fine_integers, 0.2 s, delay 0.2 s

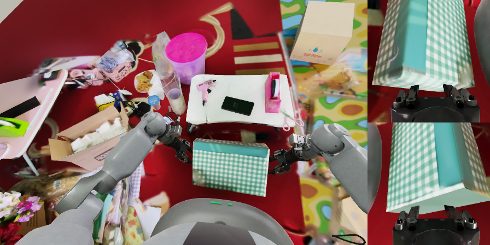R 383 -183 139, -14 45 -88, 98 -5 -18, 51. L 384 160 140, -14 -45 -88, -98 -4 17, 49. Camera 118 4 1013, 46 23 -86, 17 -97 -17
38255,-18272,13872,-19857,-18047,-2915,5140,38391,16030,14000,19726,-18240,2929,4891

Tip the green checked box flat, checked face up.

41610,-17614,10979,-19738,-17998,-3054,5088,41813,15607,11006,19685,-18124,3071,4796
